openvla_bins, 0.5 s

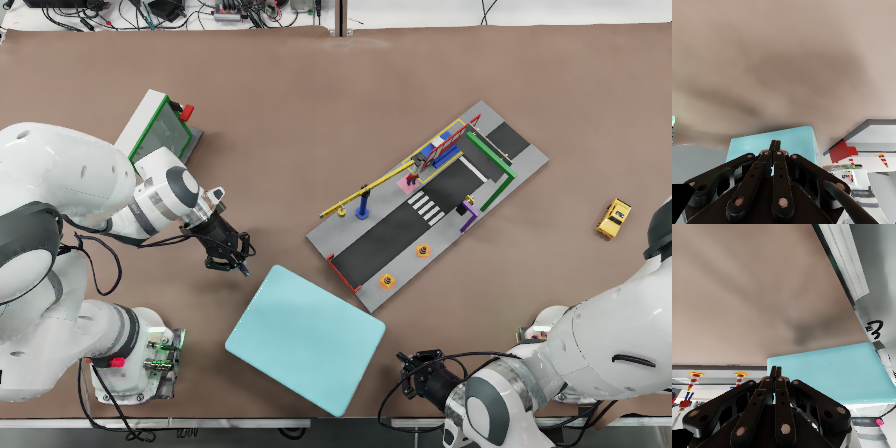R 154 311 925, -50 -21 84, -69 68 -24, 0. L -229 117 1001, 45 75 49, 77 -60 21, 0. Camera 1045, -1 -34 -94

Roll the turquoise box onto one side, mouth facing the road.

118 127 144 128 128 128 0 138 140 140 128 128 128 1
